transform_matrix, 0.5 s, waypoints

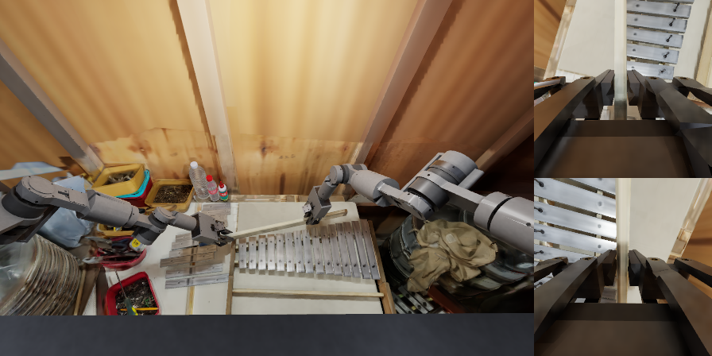R 609 -179 132, 6 11 -99, 97 23 9, 14. L 532 152 131, 18 -45 -87, -97 -23 -8, 15. Base. Camera 107 1 1108, 59 0 -80, 0 -100 0
right matrix: -0.235 0.970 0.062 0.609 0.967 0.227 0.114 -0.179 0.097 0.087 -0.992 0.132; gripper: 0.014
left matrix: 0.160 -0.971 0.179 0.532 -0.864 -0.225 -0.450 0.152 0.478 -0.083 -0.875 0.131; gripper: 0.015
base: 0.000 0.000 0.000

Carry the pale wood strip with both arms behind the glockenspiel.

right matrix: -0.164 0.975 0.151 0.704 0.982 0.147 0.120 -0.287 0.095 0.168 -0.981 0.120; gripper: 0.000
left matrix: 0.056 -0.974 0.218 0.653 -0.880 -0.151 -0.451 0.049 0.472 -0.167 -0.866 0.118; gripper: 0.000
base: 0.000 0.000 -0.002
